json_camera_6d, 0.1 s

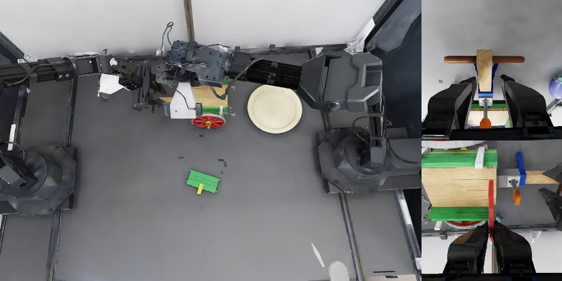R -58 -163 739, 2 5 100, -100 -1 2, 4. L -153 -135 826, 48 27 84, -1 -95 32, 30. Camera 810, -1 -31 -95
{"right": {"position": [-0.058, -0.163, 0.739], "rotation": [-0.007, 0.999, -0.048, -1.000, -0.006, 0.015], "gripper": 0.004}, "left": {"position": [-0.153, -0.135, 0.826], "rotation": [-0.879, 0.159, 0.450, -0.011, -0.949, 0.315], "gripper": 0.030}}

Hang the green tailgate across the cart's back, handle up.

{"right": {"position": [-0.058, -0.163, 0.739], "rotation": [-0.006, 0.999, -0.048, -1.000, -0.006, 0.015], "gripper": 0.000}, "left": {"position": [-0.148, -0.128, 0.835], "rotation": [-0.881, 0.137, 0.453, 0.012, -0.950, 0.312], "gripper": 0.030}}
